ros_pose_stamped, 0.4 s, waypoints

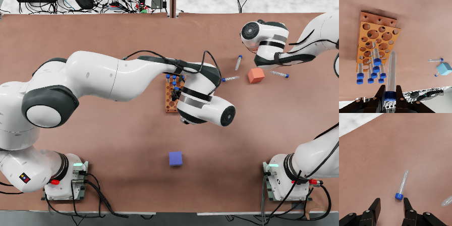R 637 -458 112, 39 -47 -79, -74 -67 4, 42. L 323 -9 212, 58 43 -69, -35 90 26, 20. Camera -91 18 1045, 35 1 -94, 0 -100 -1
right_pose: {position: {x: 0.6374, y: -0.4578, z: 0.1115}, orientation: {x: 0.869, y: -0.376, z: 0.286, w: 0.147}}
right_gripper: {position: 0.0419}
left_pose: {position: {x: 0.3232, y: -0.0092, z: 0.2119}, orientation: {x: -0.120, y: 0.911, z: 0.190, w: 0.346}}
left_gripper: {position: 0.0204}

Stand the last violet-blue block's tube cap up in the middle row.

right_pose: {position: {x: 0.6471, y: -0.4783, z: 0.0691}, orientation: {x: 0.825, y: -0.444, z: 0.293, w: 0.191}}
right_gripper: {position: 0.0417}
left_pose: {position: {x: 0.3364, y: -0.0068, z: 0.2170}, orientation: {x: -0.192, y: 0.894, z: 0.140, w: 0.381}}
left_gripper: {position: 0.0001}
